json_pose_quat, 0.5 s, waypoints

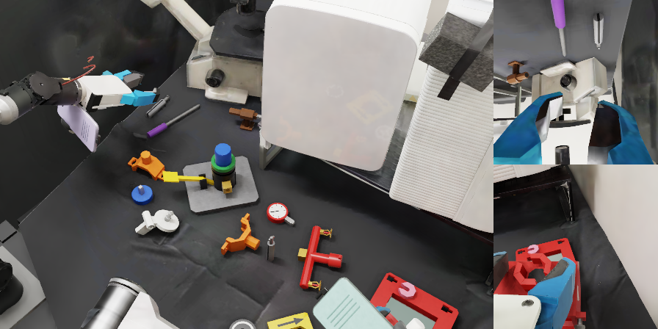R 264 -481 202, 82 -30 -50, -35 -94 -1, 66. L 541 273 144, 81 -14 -57, 21 97 6, 38. Camera -191 -482 1119, 53 34 -78, 54 -84 0
{"right": {"position": [0.264, -0.481, 0.202], "rotation": [0.085, 0.851, -0.153, 0.494], "gripper": 0.066}, "left": {"position": [0.541, 0.273, 0.144], "rotation": [0.462, 0.109, 0.880, -0.024], "gripper": 0.038}}

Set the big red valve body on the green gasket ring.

{"right": {"rotation": [0.086, 0.851, -0.152, 0.494], "gripper": 0.025}, "left": {"rotation": [0.461, 0.109, 0.880, -0.024], "gripper": 0.039}}
